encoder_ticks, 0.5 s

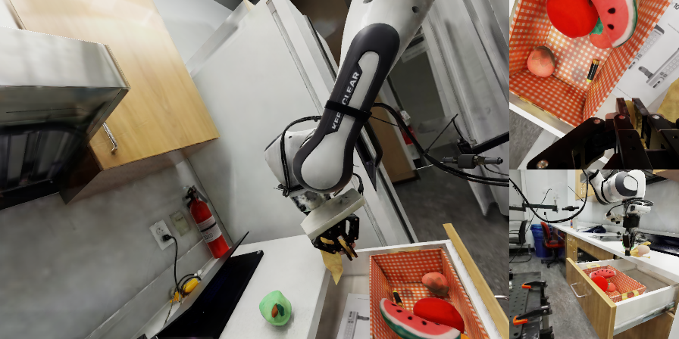R joints 5 19 -3 -114 -9 128 62, 580 -13 41, -9 -15 -98, 80 58 -16, 8. Camera 361 455 378, 63 -77 -8, -72 -54 -44
2103,2266,2010,746,1940,3508,2756,8

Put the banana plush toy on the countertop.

2143,2497,2028,1148,1971,3312,2793,0
